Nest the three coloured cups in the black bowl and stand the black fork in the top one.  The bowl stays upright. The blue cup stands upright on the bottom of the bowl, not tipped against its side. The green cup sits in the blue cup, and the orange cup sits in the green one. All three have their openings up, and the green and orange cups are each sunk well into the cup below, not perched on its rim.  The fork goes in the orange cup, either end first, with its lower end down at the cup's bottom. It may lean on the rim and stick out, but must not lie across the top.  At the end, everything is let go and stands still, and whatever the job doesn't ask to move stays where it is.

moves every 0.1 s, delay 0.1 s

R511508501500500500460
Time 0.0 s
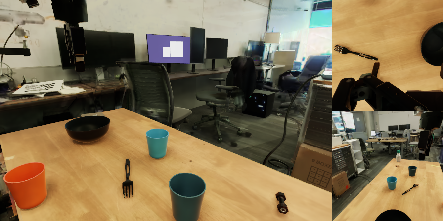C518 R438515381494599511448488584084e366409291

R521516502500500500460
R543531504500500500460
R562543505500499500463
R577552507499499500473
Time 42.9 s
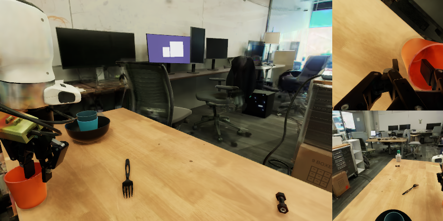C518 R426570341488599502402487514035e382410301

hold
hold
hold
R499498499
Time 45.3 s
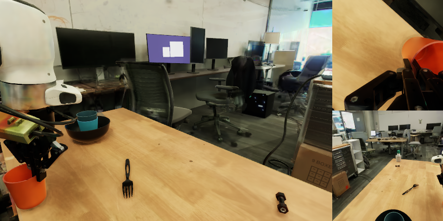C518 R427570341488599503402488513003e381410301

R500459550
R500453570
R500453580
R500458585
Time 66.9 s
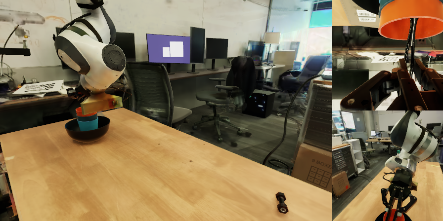C518 R412546435441547566425500433014e413427323

R500500500500501500536
R500500500500501500535
R500500500500501500526
R500500500500501500517
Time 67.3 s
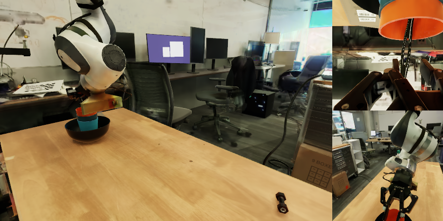C518 R412546435441547566425500433038e413427323

R500500500500501500508
hold
hold
hold
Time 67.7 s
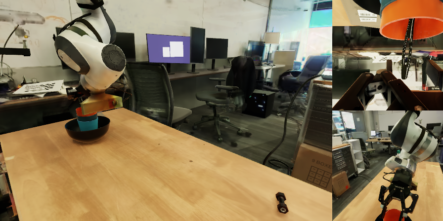C518 R412546436442547566425500434051e413427323

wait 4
R504495493
R510490488
R519479477
R527468466
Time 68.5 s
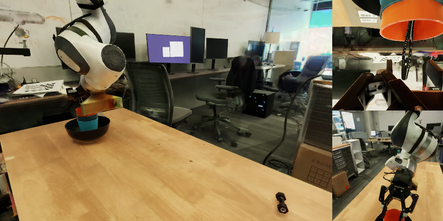C518 R413546435442547567424500435050e412427322

R526462461
R523460459
R513467466498497502500
R505474473497497502500
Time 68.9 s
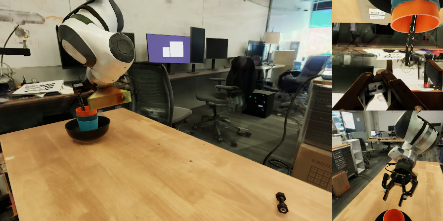C518 R423538428444546569423503436050e410423317

R498483480497497503500
R495489485497497503500
R494492487497498503500
R495493488497498503500
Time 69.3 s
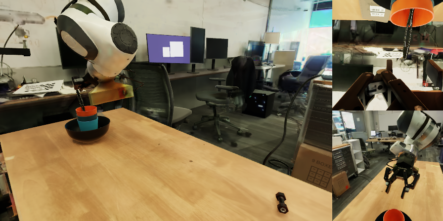C518 R425535425444546569424504435050e407421315

R496493489497498503500
R496493489497498503500
R498493491498498502500
R499495493
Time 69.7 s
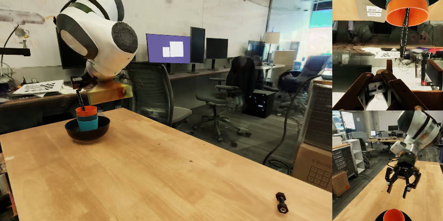C518 R424534424442546567425501434050e406420315

R499497496
hold
hold
hold
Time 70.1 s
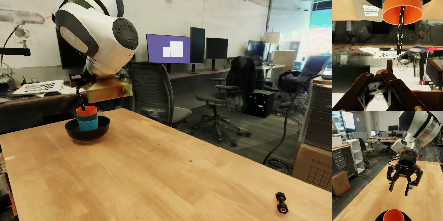C518 R424533422442547566425500434050e405419314

hold
R500501502
R500501502
R500501502
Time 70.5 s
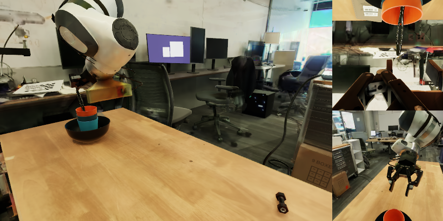C518 R424533422441547566425500434050e405419314

R500501502
R500501502
R500501502
R500501502
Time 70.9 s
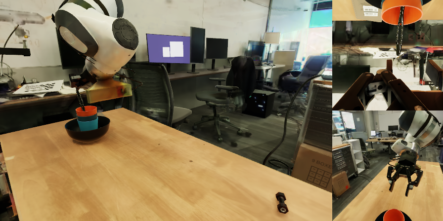C518 R424533422441547566425500434050e405419314

R500501502
R500501502
R500501502
R500501502
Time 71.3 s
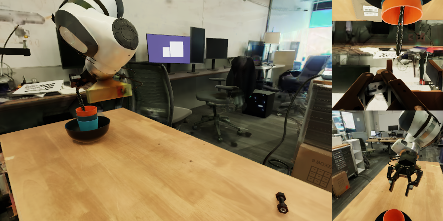C518 R424533422441547566425500434050e405419314

R500501502
hold
hold
R501500502
R502500501
done
